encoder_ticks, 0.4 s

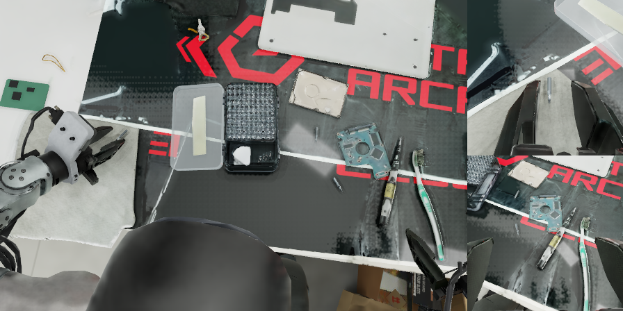R joints 10 -36 -66 -48 16 73 84, 173 -268 169, 73 38 -57, 41 -91 -7, 82. L joints -53 102 -101 -11 -76 -30 -13, 247 224 43, 66 -48 -58, -58 -82 1, 26. Camera 106 -5 692, 22 4 -98, 17 -99 0
2163,1639,1295,1496,2230,2875,3007,82,1440,3205,898,1925,1179,1706,1903,26

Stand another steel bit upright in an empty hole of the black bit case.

2163,1639,1295,1496,2230,2875,3007,82,1442,3209,900,1923,1172,1707,1903,26
